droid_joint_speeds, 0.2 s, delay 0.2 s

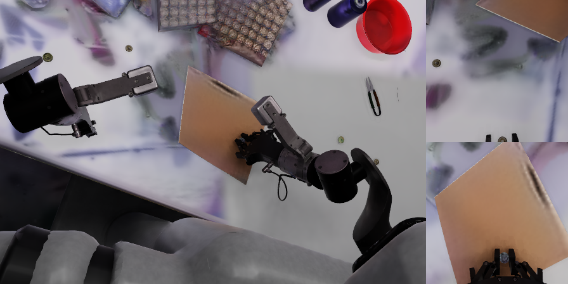R joints 4 42 -46 -115 16 55 17, 288 -83 20, 24 40 -88, 86 -51 0, 13. L joints 33 57 8 -123 -14 51 -26, 227 252 21, 20 -24 -95, -78 -62 0, 32. Camera 77 242 867, 20 -28 -94, 27 -90 33

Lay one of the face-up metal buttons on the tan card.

[0.03, 0.02, -0.03, 0.00, 0.03, -0.01, -0.03, 0.92, 0.00, 0.00, 0.02, 0.03, 0.01, -0.03, 0.00, 0.55]
